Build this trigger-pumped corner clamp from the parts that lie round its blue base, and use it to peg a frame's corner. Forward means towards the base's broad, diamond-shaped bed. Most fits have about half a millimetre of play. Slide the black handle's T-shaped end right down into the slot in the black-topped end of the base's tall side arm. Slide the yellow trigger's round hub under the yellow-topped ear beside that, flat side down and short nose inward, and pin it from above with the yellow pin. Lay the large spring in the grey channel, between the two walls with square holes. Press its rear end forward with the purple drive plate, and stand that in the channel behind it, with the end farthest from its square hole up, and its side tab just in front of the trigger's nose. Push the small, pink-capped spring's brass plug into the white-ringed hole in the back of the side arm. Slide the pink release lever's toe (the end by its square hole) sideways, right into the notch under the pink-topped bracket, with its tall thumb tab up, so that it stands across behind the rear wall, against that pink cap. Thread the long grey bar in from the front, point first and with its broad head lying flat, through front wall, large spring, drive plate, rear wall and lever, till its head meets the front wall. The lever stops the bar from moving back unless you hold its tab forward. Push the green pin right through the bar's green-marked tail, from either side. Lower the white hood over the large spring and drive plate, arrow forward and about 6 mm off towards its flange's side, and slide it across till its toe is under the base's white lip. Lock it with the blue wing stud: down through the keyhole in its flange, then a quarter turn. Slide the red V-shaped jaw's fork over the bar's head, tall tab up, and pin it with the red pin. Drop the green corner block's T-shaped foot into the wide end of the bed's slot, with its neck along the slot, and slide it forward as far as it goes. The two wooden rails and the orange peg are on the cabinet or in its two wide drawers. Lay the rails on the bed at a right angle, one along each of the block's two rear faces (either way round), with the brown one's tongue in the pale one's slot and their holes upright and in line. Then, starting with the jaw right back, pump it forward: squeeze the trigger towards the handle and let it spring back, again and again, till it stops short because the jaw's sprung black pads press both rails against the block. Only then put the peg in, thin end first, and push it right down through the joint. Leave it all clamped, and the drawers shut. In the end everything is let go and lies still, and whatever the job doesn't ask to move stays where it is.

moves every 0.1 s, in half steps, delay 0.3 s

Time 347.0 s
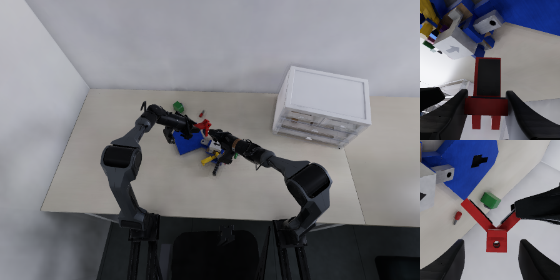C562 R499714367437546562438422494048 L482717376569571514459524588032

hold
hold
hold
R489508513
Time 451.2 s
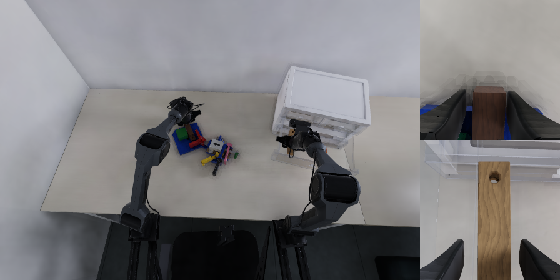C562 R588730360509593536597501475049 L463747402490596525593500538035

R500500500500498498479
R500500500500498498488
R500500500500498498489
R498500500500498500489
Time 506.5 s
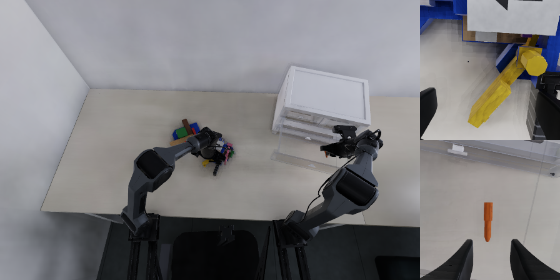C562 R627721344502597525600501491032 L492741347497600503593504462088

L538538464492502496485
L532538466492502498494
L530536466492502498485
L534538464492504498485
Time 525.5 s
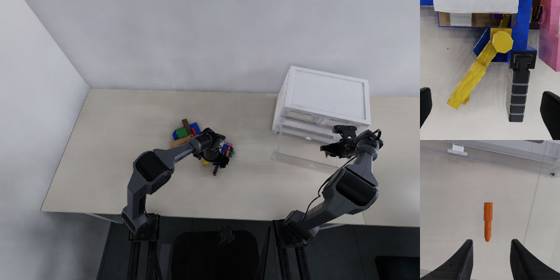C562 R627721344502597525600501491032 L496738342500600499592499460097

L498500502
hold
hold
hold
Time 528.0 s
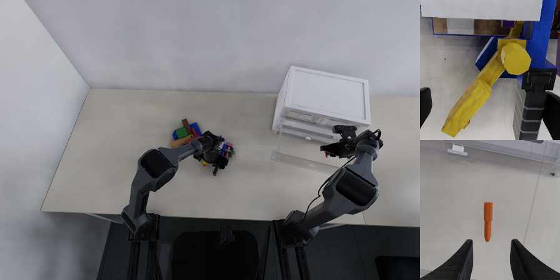C562 R627721344502597525600501491032 L495746343499600500592500461097

hold
L508498496500498500482
L514498491498500500482
L518498491498500500476
L518496493500500500484
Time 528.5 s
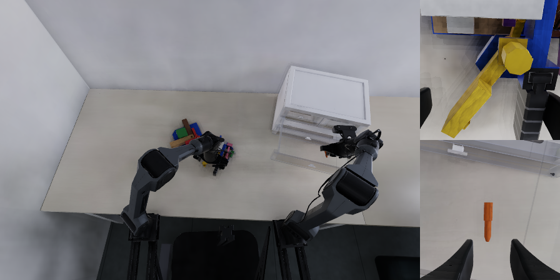C562 R627721344502597525600501491032 L495746343499600500592500461093

L514496493500498500492
L512496495498498500486
L514496495498498500486
L514496495498500502483
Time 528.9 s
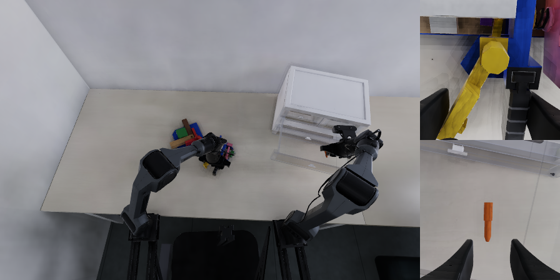C562 R627721344502597525600501491032 L498746342500600500592500461066

L512496495498498502488
L510496495500496500477
L506496498500496500480
L502496498498496500486
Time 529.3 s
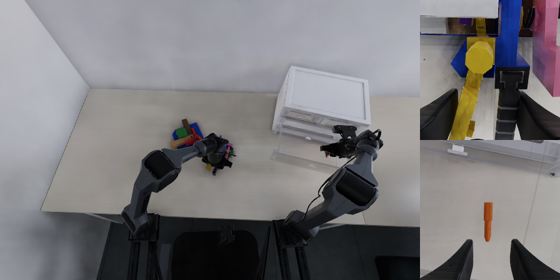C562 R627721344502597525600501491032 L500746341500600500591500460048

L498496500498496502490
L498496500498496502491
L498496500498496502491
L498496500
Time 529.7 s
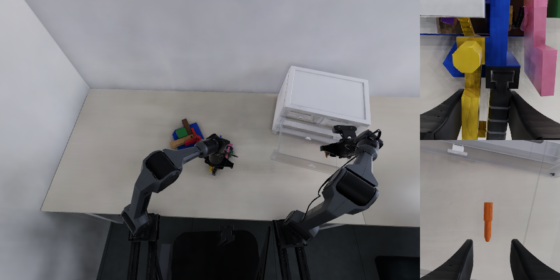C562 R627721344502597525600501491032 L501746340500600500591500459036

hold
hold
hold
hold
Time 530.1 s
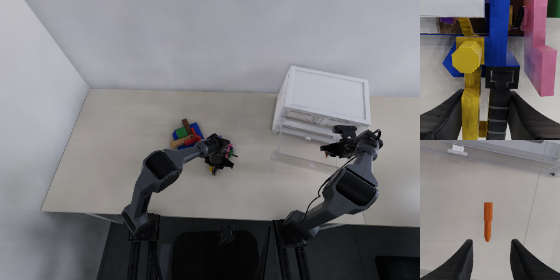C562 R627721344502597525600501491032 L501746340500600500591500459036

L494498504500496498515
L490498506502496498515
L488498509502500498525
L488498507502506498517
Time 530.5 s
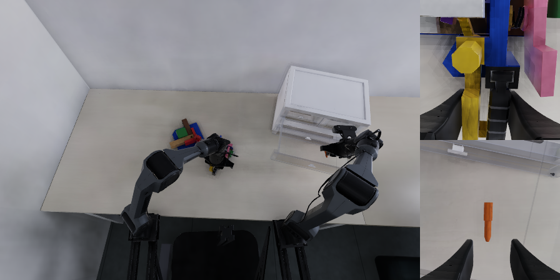C562 R627721344502597525600501491032 L501746340500600500591500460036

L494498504502508498508
L494500500502512498515
L492500502502512498514
L492500502502512498507
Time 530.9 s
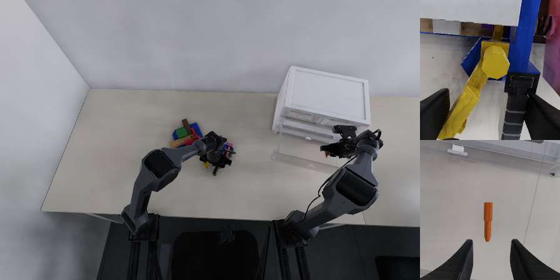C562 R627721344502597525600501491032 L498746342499600499594501466066

L492502502502512498511
L492500502504514496510
L496500502504514496505
L502500500504514496500
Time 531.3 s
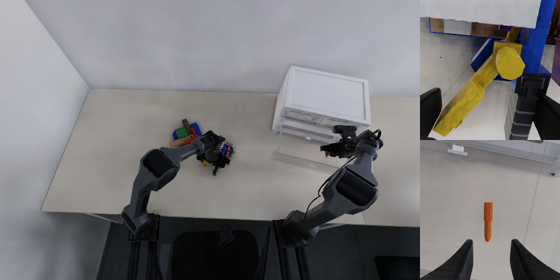C562 R627721344502597525600501491032 L496746343499600499594501467082

L502500502502512498500
L504500502502512498500
L504500502504512496500
L504500502504512496500
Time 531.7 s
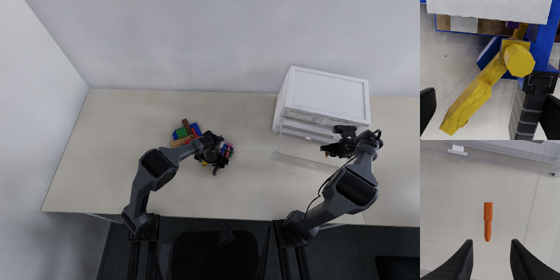C562 R627721344502597525600501491032 L495746343499600499594501466090

L504500500502510498500
L502500500502506498500
hold
hold
hold
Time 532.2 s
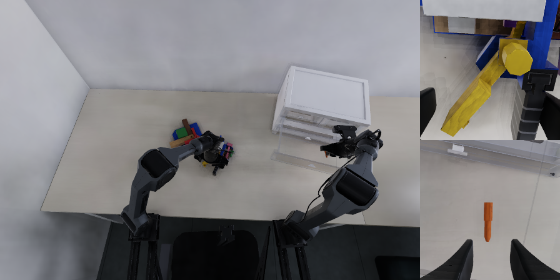C562 R627721344502597525600501491032 L495746343499600499593500462090

L508500496500502500488
L516502493500502500488
L518502491500500502480
L518500491498498502485
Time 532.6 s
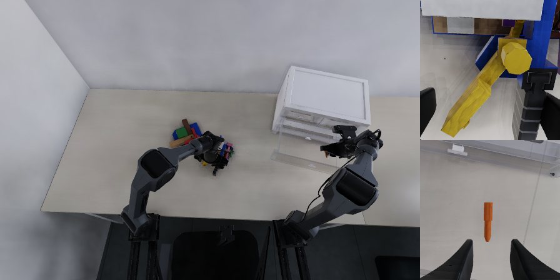C562 R627721344502597525600501491032 L495746343500600500592500462090

L512502495498498502492
L510502495498498502485
L514502493498498502485
L514504493498496502482
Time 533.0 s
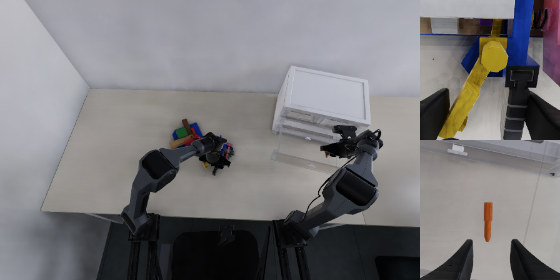C562 R627721344502597525600501491032 L498745342501600500592500460065

L512504493498496502487
L508504496498494502475
L506504498498494502477
L504504498498494502481
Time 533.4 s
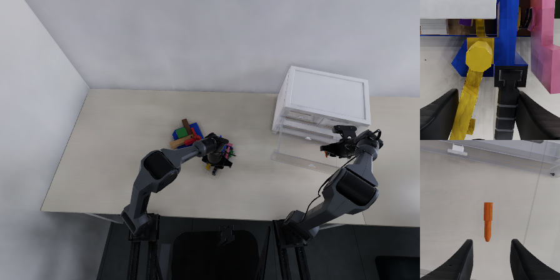C562 R627721344502597525600501491032 L500745341501600500591499459048

L502504498498494502483
L502504498498494502483
L502504498498494502483
hold
